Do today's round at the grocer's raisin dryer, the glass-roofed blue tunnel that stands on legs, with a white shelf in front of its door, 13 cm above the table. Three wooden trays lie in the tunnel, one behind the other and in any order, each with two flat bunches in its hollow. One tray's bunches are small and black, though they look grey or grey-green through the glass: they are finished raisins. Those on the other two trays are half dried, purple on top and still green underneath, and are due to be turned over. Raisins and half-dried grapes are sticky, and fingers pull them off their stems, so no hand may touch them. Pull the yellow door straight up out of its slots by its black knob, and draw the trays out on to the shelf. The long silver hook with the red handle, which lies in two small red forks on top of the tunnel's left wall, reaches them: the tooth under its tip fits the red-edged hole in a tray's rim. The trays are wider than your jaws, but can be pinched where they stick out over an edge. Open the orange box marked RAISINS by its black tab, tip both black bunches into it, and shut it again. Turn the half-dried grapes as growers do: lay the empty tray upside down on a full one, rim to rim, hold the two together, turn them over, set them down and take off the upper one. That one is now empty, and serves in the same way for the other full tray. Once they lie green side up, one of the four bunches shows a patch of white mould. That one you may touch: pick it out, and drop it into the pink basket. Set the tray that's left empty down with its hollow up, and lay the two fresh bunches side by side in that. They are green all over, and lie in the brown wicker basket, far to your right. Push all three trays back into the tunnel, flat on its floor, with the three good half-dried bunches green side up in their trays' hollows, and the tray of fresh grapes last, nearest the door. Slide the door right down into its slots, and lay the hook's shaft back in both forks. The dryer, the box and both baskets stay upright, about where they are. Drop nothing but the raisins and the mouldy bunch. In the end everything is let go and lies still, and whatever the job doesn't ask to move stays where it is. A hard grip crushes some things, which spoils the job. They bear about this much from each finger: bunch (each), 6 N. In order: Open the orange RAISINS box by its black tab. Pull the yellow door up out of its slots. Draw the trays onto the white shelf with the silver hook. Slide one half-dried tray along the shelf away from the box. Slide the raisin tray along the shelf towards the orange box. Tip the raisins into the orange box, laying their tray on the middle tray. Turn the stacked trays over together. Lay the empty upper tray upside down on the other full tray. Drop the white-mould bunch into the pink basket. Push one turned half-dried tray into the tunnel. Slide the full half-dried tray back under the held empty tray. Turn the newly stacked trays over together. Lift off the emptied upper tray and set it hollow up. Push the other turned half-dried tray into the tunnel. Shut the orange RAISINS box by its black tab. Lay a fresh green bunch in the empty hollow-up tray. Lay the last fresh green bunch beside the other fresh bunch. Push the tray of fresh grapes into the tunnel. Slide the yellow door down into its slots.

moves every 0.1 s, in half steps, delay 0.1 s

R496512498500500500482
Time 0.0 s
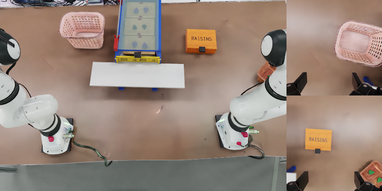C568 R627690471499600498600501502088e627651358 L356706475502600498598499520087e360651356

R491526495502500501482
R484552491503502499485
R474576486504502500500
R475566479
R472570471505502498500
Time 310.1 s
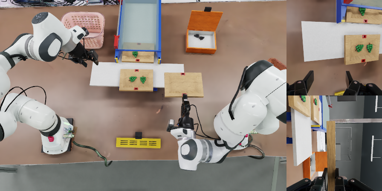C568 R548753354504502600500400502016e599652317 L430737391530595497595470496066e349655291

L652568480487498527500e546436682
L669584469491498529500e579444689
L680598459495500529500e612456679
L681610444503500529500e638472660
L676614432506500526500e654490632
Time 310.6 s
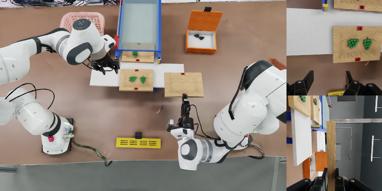C568 R548752354504502600500400502016e599652317 L455748383514599493599486497066e355647316

L661614426508500523500e656504603
L638604427511500517500e645514572
L610588440509500512500e624518549
L578564461508500507500e591516529
L549540481e557512517
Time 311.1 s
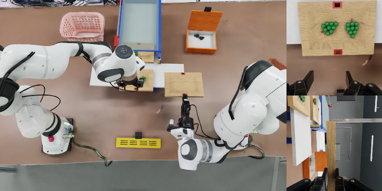C568 R548752354504501600500400501016e599652317 L479765368501600498600499496066e376646331

L530520496
L517510502
L513506500
L511508501
L509510500
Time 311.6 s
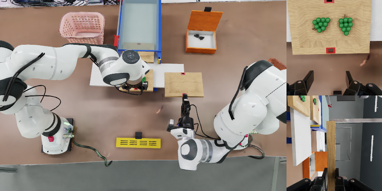C568 R548752354504501600500400501016e599652317 L483768367500600500600500496066e381647333

L507510499
L508510498
L505506498
L504504497
hold
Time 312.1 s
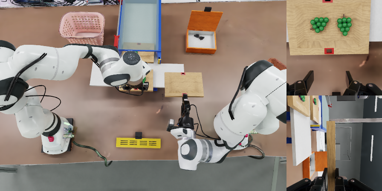C568 R548752354504501600500400501016e599652317 L484769367500600500600500496066e382647333

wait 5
L496508500
L494518499
L492542498
L490562497
L489574496
L490576497
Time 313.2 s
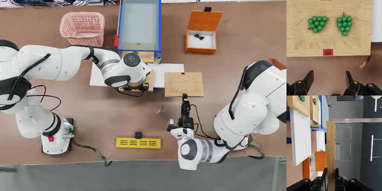C568 R548752354504501600500400501016e599652317 L484774367501600500600499496066e385648334

L492562498
L494546499
L494526499
L494512499
L494504499
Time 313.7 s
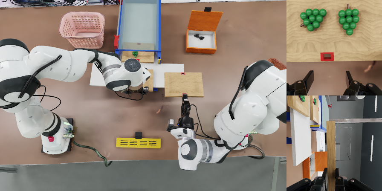C568 R548752354504501600500400501016e599652317 L484784367500600500600500496066e390650337

L494502499
L492502498
L492502498
L494500506
L498498517
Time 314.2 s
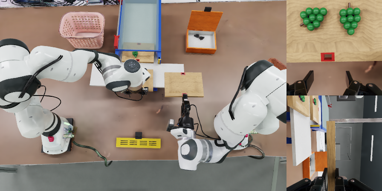C568 R548752354504501600500400501016e599652317 L484784367500600500600500496066e390650337

L500496530
L501496539
L503498545
L506498547
L511498556499506502500
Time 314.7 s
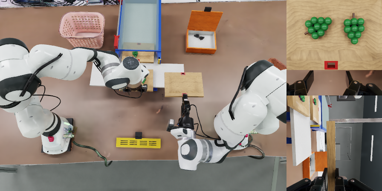C568 R548752354504501600500400501016e599652317 L482784371501600500600499498066e390650338

L514502562499506502500
L514504574499506502500
L513506580498506504500
L513506585498506504500
L513506585498506504500
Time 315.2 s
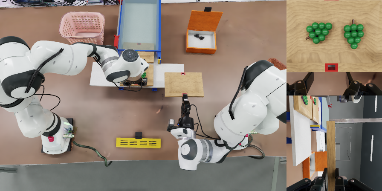C568 R548752354504501600500400501016e599652317 L483784382502600501600498498066e391651340

L513504585497506505500
L512504582497506505500
L511504584497504505500
L510504585495504504500
L510504585495504504500
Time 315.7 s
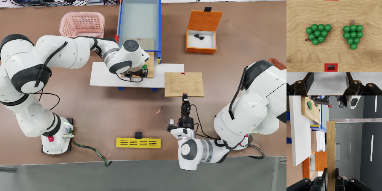C568 R548752354504501600500400501016e599652317 L484784396502600502600498497066e395653345

L510504585495504504500
L511504584495504504500
L512504582494504506500
L512504577493506505500
L513504573494506503500
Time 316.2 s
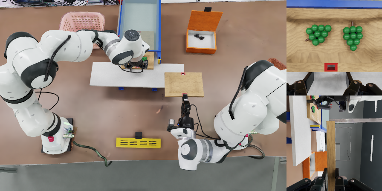C568 R548752354504501600500400501016e599652317 L485784410502600503600499497066e398656350

L512504561494504503500
L513504548494504503500
L511504529494504503500
L509504516494504503500
L509502509492504502500
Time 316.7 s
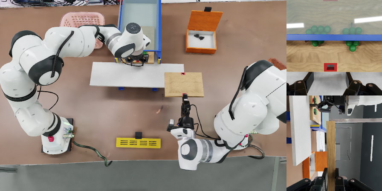C568 R548752354504501600500400501016e599652317 L485784419501600503600499497066e400659354

L506502506492504502500
L504494500493504501500
L505486496495504502500
L503470490495504502500
L502454483495504502500
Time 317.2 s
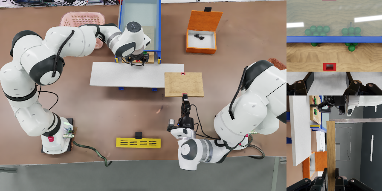C568 R548752354504501600500400501016e599652317 L486783419501600502600499497066e400659354

L502426480
L501404478
L496396475
L489400474
L470422472496502495500
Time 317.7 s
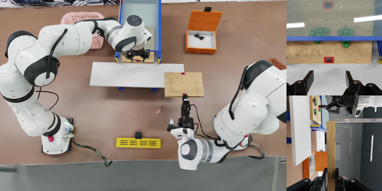C568 R548752354504501600500400501016e599652317 L487771419501600502600500496066e397656352

L454442472496502491500
L427462471494502485500
L402474471494502481500
L415482476496502482500
L410484473498502478500
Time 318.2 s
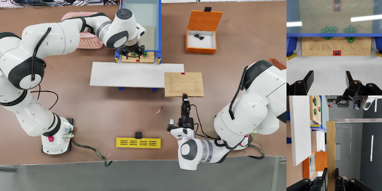C568 R548752354504501600500400501016e599652317 L479762418506600501600494497066e388651346

L409482471499504477500
L404482468498504474500
L395480468499504472500
L392478468499502472500
L393478467500502470500
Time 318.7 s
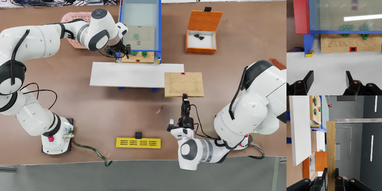C568 R548752354504501600500400501016e599652317 L463760416518598499598482496066e373646338

L395476468500502470500
L397476467500502470500
L399476468500502470500
L402476467500502470500
L405476469500502470500
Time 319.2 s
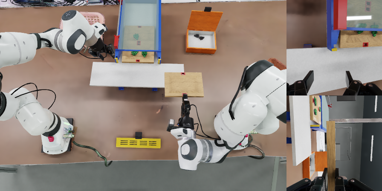C568 R548752354504501600500400501016e599652317 L444757414532595498595467497066e357645328

L414478469502504471500
L438480471502504476500
L452482471503504479500
L462482473501504482500
L468484476500504484500
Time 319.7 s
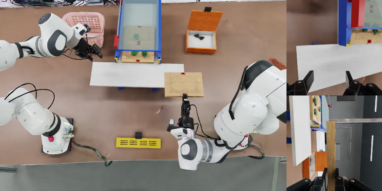C568 R548752354504501600500400501016e599652317 L429755413543590499590457497066e344648319

L471484477500502484500
L476486478499504486500
L483486477498504487500
L487488477497504489500
L488488480497504489500
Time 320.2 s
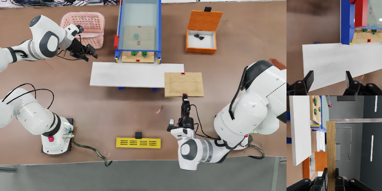C568 R548752354504501600500400501016e599652317 L423754412548588500588452497066e338650314

L485488481497504489500
L485488481497504489500
L490488481497504489500
L496488482499504490500
L501490482498504492500
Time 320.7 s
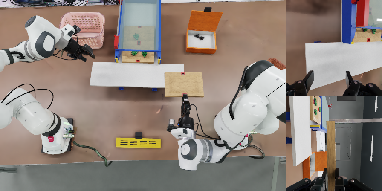C568 R548752354504501600500400501016e599652317 L421753412550587500586450497066e336651312

L502490483498504492500
L504492484497504494500
L504492484497504494500
L503492486498504495500
L503494490
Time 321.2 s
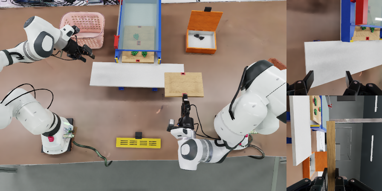C568 R548752354504501600500400501016e599652317 L421753410552586499586448496066e335652311

L503496495
hold
hold
hold
hold
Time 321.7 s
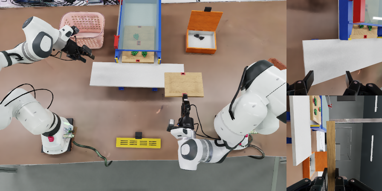C568 R548752354504502600500400502016e599652317 L421752409553585498585447496066e334652310

R489504503
R476508507
R448516515
R421524523
R425524521
R416532525
R409538525
R394542527504502497490
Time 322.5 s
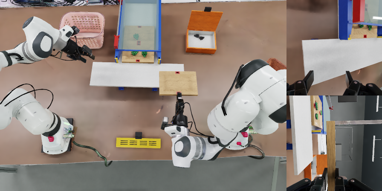C568 R540754357504503600500400503016e595654318 L421752409553585498585447495066e334652310

R415538522
R412540523
R407540524505500498490
R396542528505500498490
R414536524505500498490
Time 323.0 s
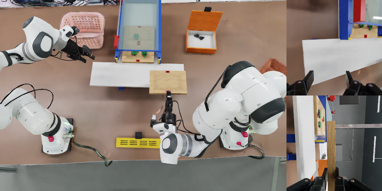C568 R527758361505503600500400503016e584659319 L421752409553585498585447496066e334652311

R413540526505502498490 L500498504
R408542527505500498490 L500498504
R397544530505500498490
R416538525505500498490
R414544528505502498490
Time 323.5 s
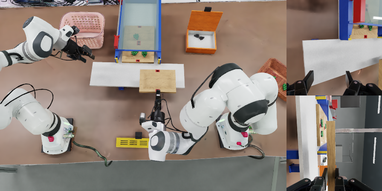C568 R513762365505503600500400503016e575665321 L421752409553585498585447496066e334652311

R409548530505500498490
R401550530505500498490
R398558536505500498490
R398566540505500498490
R417560535507500499490
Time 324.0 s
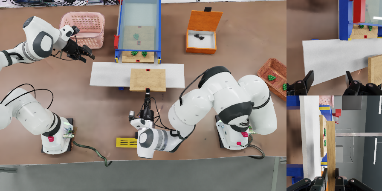C568 R500767369506504600500400504016e567673322 L421752409553585498585447496066e334652311

R424562534508500498490
R428562531508500498490
R438562526507498499490
R447564521507498499490
R464560517505498498490
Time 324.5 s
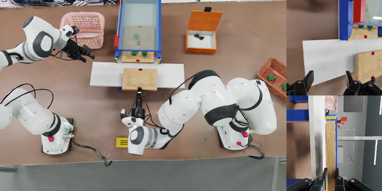C568 R489774374506503600500400503016e560682323 L421752409553585498585447496066e334652311

R474556513505498498490
R480544512507498499490
R483532511507498499490
R484524512507498499490
R484520512507498499490
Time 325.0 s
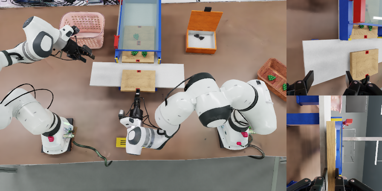C568 R487779374507504600499400504016e557687323 L421752409553585498585447496066e334652311

R487518511507498499526
R489520512507498499526
R490520510507498499525
R494516506505498498517
R497510501504500500508
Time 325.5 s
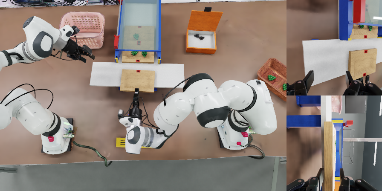C568 R485781376506502600499400502038e555689324 L421752409553585498585447496066e334652311

R500502496
R502496492
R502494492
R505496496
R505498498
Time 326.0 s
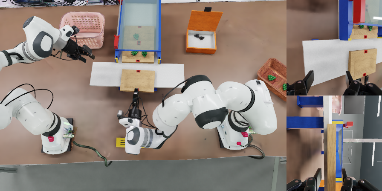C568 R484782375506500600498400500042e554691323 L421752409553585498585447496066e334652311

R505500503
R507500504
R506500494
R505500482
R505500462
R506500444
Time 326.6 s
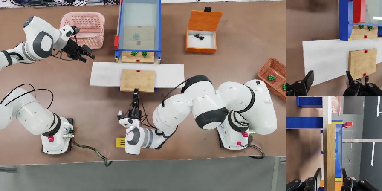C568 R484781375505499600499400500042e554691322 L421752409553585498585447496066e334652311

R514492432
R521486427
R540470440
R553454454
R572426464496502500528
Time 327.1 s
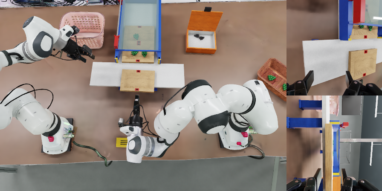C568 R486779364505498600499400498042e556690318 L421752409553585498585447496066e334652311

R590404469496500500528
R590376474496500500525
R585358478495498502516
R564346487495498502507
R548342496494498499500
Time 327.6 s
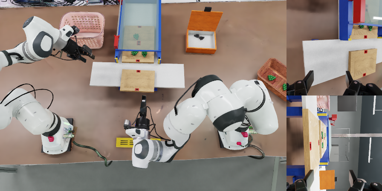C568 R496762357507498600500400498070e565677317 L421752409553585498585447496066e334652311

R535356503496498495500
R527372508494498494500
R523406508495500493500
R521432507495500493500
R519464506497500494500
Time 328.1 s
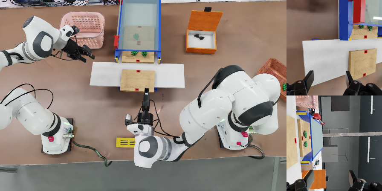C568 R499737357506499600502400499070e579663318 L421752409553585498585447496066e334652311

R518486505497500494500
R516498504497500494500
R514502503497500494500
R512500502497500494500
R511498501496500495500
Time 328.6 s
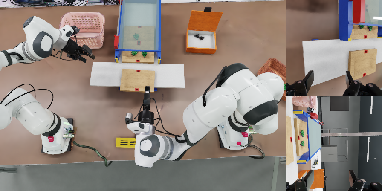C568 R500734357506499600501400499070e581661319 L421752409553585498585447496066e334652311

R511498501
R508496502
R504496500
R502500501
hold
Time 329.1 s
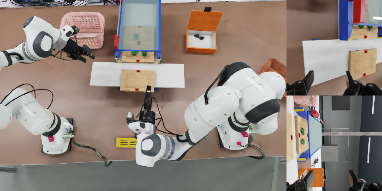C568 R502733357506500600499400500070e582660319 L421752409553585498585447496066e334652311

R497506501
R496506500
R495506502
R496504500
R496502500
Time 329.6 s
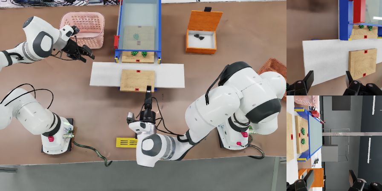C568 R502734357506500600499400500070e583660320 L421752409553585498585447496066e334652311

R497502501
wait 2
R505502512498502504500
R514502521497506505500
R530504546491510513500
R546504566487516520500
R542500557489512517500
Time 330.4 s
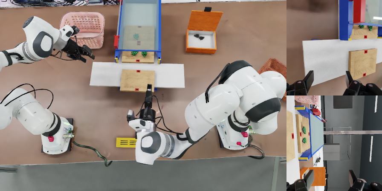C568 R503735360509503600501400503070e584659321 L421752409553585498585447496066e334652311

R548496563488514518500
R554498564488514523500
R561502572486518526500
R550500555489514519500
R553500558489514519500
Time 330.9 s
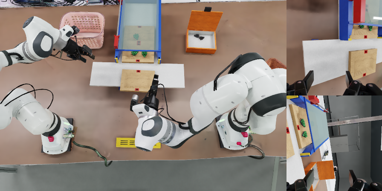C568 R511735373518514597513401511070e590655325 L421752409553585498585447496066e334652311

R553502561489514521500
R560504569485516524500
R549502556489514519500
R553500558489514521500
R556502560488516523500
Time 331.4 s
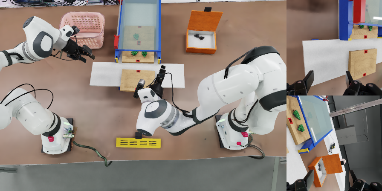C568 R519736385525524594524405518070e598651328 L421752409553585498585447496066e334652311

R562504570485518524500
R550502555489514519500
R553500558489516519500
R554502559487516520500
R559506567485518524500
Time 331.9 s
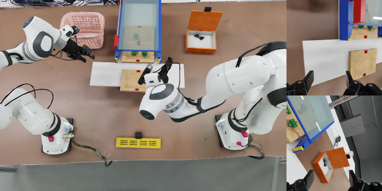C568 R527737396531535588537410523070e606649330 L421752409553585498585447496066e334652311

R548504554488516518500
R552502556489516519500
R553504557487516520500
R558506566486518522500
R549504552489516517500
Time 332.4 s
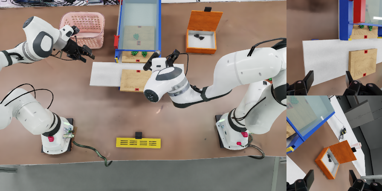C568 R535738408535547581550417526070e614647331 L421752409553585498585447496066e334652311

R552504556489516517500
R551506557486516517500
R557506567482518520500
R546504553487514516500
R550502555485514515500
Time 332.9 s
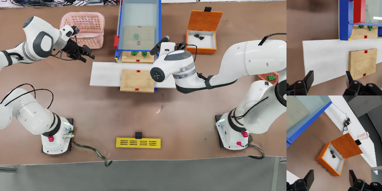C568 R544739420537558573563427526070e619646332 L421752409553585498585447496066e334652311

R550504555485514515500
R556506565481516517500
R545506552486512513500
R547504555486514513500
R545504559485514515500
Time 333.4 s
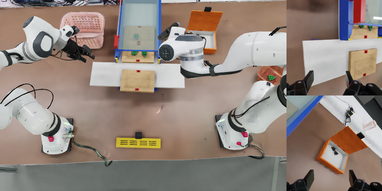C568 R553739432536568564574437525070e624646334 L421752409553585498585447496066e334652311

R551506569482516515500
R540502556485514510500
R542500561484514512500
R540502565483514514500
R545504577482516515500
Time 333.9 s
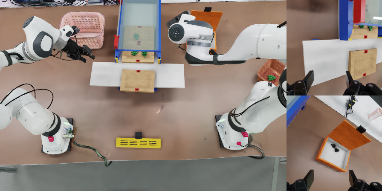C568 R561740442533577554582448523070e626646335 L421752409553585498585447496066e334652311

R536504563487514511500
R538506568485514510500
R537510570484516512500
R542512582482518513500
R532512570486514508500
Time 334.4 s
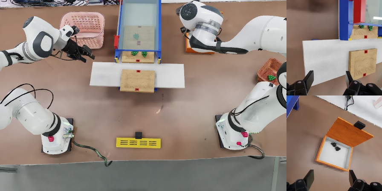C568 R569740452528586544590461518070e627646338 L421752409553585498585447496066e334652311

R535512574486514508500
R534514576484514509500
R541514584482516513500
R533512573485512508500
R538512577486512508500
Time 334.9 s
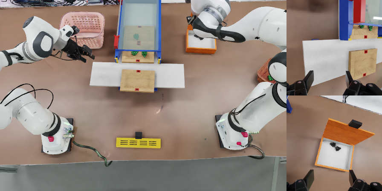C568 R577741464521592533596474512070e623647343 L421752409553585498585447496066e334652311

R537514579484514509500
R542514587482516513500
R533514573485512506500
R537514575484512505500
R536516572482514508500
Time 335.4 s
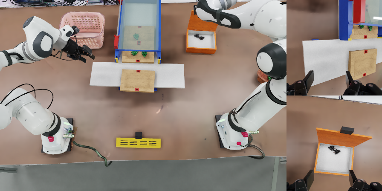C568 R585741477513596525599486504070e618649351 L421752409553585498585447496066e334652311

R539516574479516509500
R534514562481512506500
R531516556480510503500
R521516545481508501500
R515516540483506502500
